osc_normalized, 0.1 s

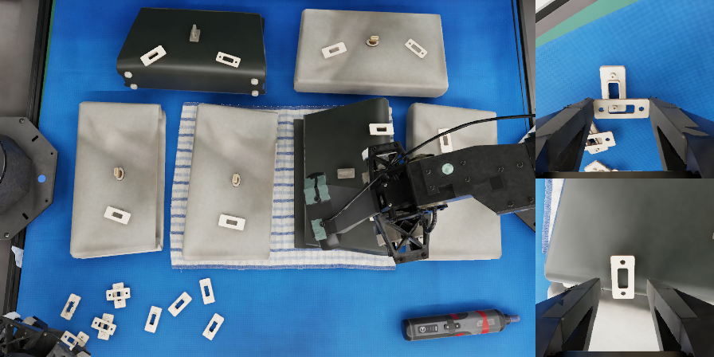R -61 -146 106, 1 0 -100, 98 19 0, 30. L -262 320 27, 3 1 -100, 50 87 3, 36. Camera -159 12 778, 21 1 -98, 1 -100 -1

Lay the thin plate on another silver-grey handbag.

[0.026, 0.054, 0.072, 0.162, 0.026, -0.022, -0.05, 0.074, -0.073, 0.117, -0.065, 0.099, 0.045, 0.14]
